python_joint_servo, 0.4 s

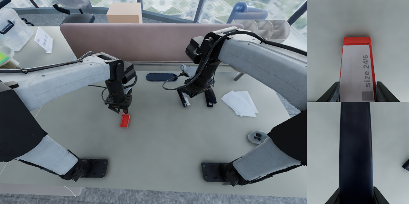R joints 23 110 97 -81 0 -6, 318 -178 136, -6 -4 -100, 49 -87 0, 28. L joints -28 109 81 -78 6 -23, 245 160 83, -28 3 -96, -9 -100 -1, 37. Camera 61 -2 554, 45 2 -89, 3 -100 -1
right.servo_j([0.394, 1.913, 1.686, -1.412, 0.007, -0.111])
right.gripper.move(0.028)
left.servo_j([-0.494, 1.899, 1.421, -1.358, 0.102, -0.393])
left.gripper.move(0.037)

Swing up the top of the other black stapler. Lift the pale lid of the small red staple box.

right.gripper.move(0.000)
left.servo_j([-0.493, 1.902, 1.430, -1.360, 0.108, -0.385])
left.gripper.move(0.033)
